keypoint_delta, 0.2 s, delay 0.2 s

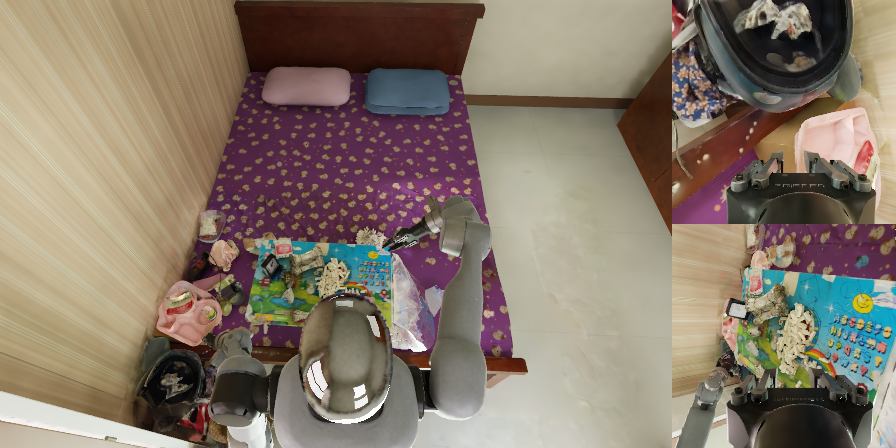R 167 1237 725, -73 68 -10, 67 74 12, 37. L -558 1553 478, -65 72 25, -62 -69 38, 25. Camera 1712, -2 83 56, 100 2 0

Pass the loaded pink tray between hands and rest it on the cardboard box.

R500500500497497500503503501 L519457497497495507502502504
